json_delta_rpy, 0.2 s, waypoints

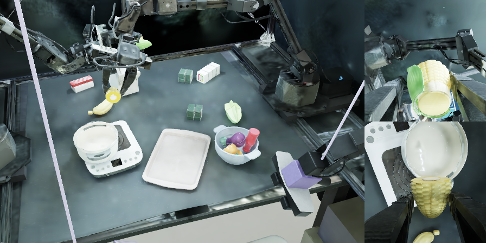R -29 123 193, -27 37 -89, 13 93 34, 32. L 114 18 248, 7 -99 11, -17 10 98, 40. Camera -857 203 744, 74 -24 -62, -31 -95 0

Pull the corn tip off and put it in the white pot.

{"right": {"position": {"x": -13.6, "y": 38.3, "z": -28.6}, "rotation": {"roll": 5.5, "pitch": -3.0, "yaw": 9.1}, "grip": 0.00}, "left": {"position": {"x": -2.2, "y": -0.4, "z": -1.3}, "rotation": {"roll": -0.3, "pitch": 9.5, "yaw": -1.1}, "grip": 0.00}}
